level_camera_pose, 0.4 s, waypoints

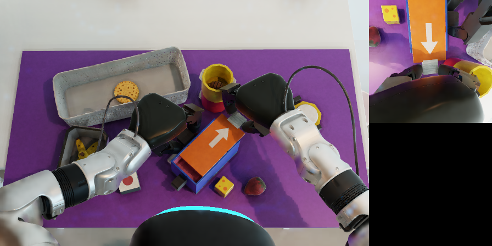R 88 787 324, -33 94 -1, -66 -23 71, 25, tips -30 68 135, -29 100 127, -56 41 57. L -9 809 295, 38 92 3, 63 -28 72, 28, tips 2 65 132, 5 100 134, 44 42 57. Camera 855, -1 93 37, 100 1 0
R522697331467594499434477571025t500500500i500500500m500500500 L498702324538592503563472572028t500500500i500500500m500500500

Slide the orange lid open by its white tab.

R533697340466594499435478573000 L498702324538592503563472572000
